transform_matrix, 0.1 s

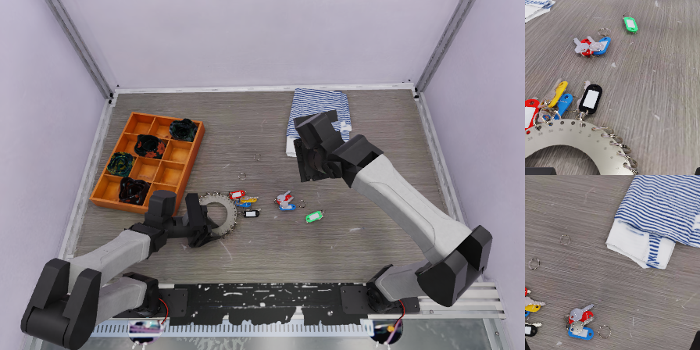R 274 -134 210, 59 12 -80, 21 -98 1, 43. L 190 137 22, 21 -83 -51, -97 -25 1, 28. Camera -147 -22 946, 49 2 -87, -1 -100 -3
right matrix: 0.777 0.213 0.592 0.274 0.175 -0.977 0.122 -0.134 0.604 0.009 -0.797 0.210; gripper: 0.043
left matrix: 0.136 -0.967 0.214 0.190 -0.489 -0.253 -0.835 0.137 0.861 0.009 -0.508 0.022; gripper: 0.028

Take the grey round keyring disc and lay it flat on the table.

right matrix: 0.776 0.213 0.593 0.274 0.174 -0.977 0.123 -0.134 0.606 0.008 -0.796 0.210; gripper: 0.044
left matrix: 0.156 -0.965 0.211 0.188 -0.499 -0.261 -0.826 0.138 0.852 0.024 -0.522 0.020; gripper: 0.000
